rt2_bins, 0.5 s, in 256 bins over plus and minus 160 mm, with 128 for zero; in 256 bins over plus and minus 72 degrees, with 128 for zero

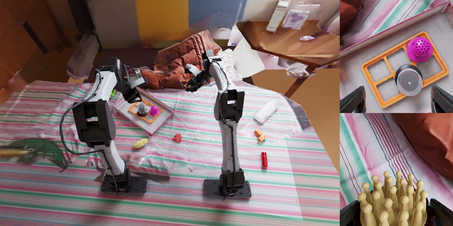R 526 -75 99, 16 51 -85, 82 -54 -17, 67. L 402 204 162, 31 -39 -87, -86 -51 -8, 65. Camera -160 4 842, 56 4 -83, 4 -100 -2

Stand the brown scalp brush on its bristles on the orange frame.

0 122 178 133 142 179 83 125 148 99 127 81 111 172 118
